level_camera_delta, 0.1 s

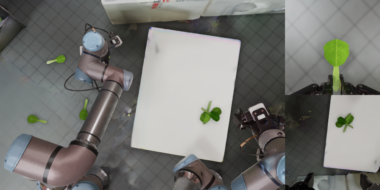R 341 918 -16, 2 89 46, -100 0 4, 87. L -224 1283 242, 0 100 -1, -5 1 100, 14. Camera 1340, -4 100 4, 100 4 0

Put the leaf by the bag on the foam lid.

L500477501500465500486
